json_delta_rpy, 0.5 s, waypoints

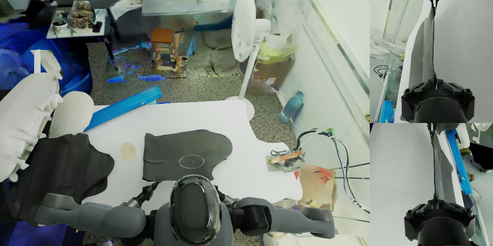R 266 -101 65, 72 56 -42, 52 -2 86, 9. L 289 176 59, 67 -60 -43, -53 2 -85, 8. Camera -104 29 1412, 51 -3 -86, -8 -100 -1

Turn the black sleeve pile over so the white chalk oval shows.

{"right": {"position": {"x": -5.2, "y": 0.0, "z": -14.1}, "rotation": {"roll": -0.1, "pitch": 0.3, "yaw": 0.3}, "grip": 0.00}, "left": {"position": {"x": -2.1, "y": -0.1, "z": -10.5}, "grip": 0.00}}
